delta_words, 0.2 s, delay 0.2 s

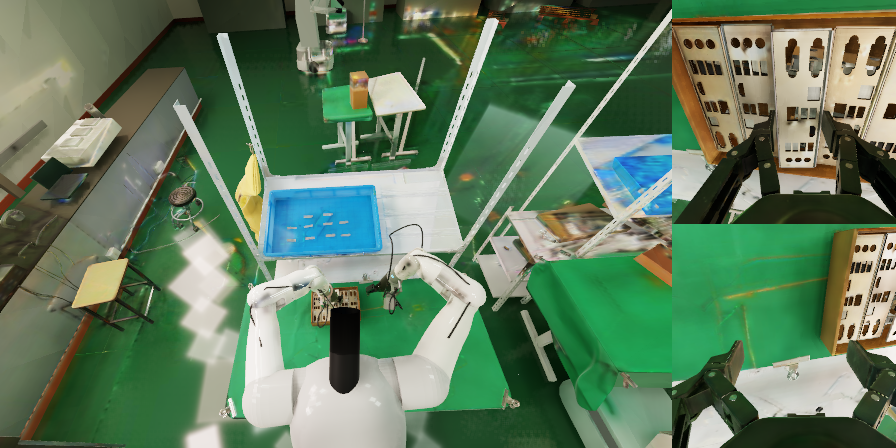R 161 1245 544, -22 97 10, -97 -22 -5, 95. L -47 1314 530, 15 98 15, -99 15 -4, 46. Camera 1373, -2 78 62, 100 3 0

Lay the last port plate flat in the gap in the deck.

R right 0 open 1 L down 2 open 15
